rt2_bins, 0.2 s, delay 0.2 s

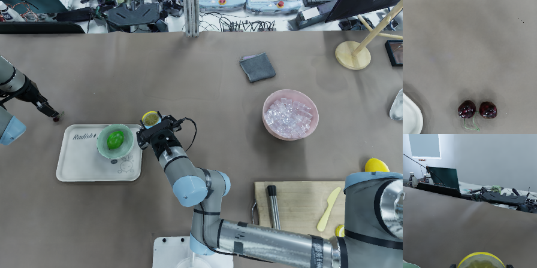R 492 127 154, 81 45 -37, 49 -87 1, 58. L 585 531 65, 0 0 -100, 73 69 0, 76. Camera 198 -31 823, 34 -1 -94, -2 -100 0

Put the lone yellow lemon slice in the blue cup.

0 128 128 123 128 128 128 205 128 128 128 128 128 128 34
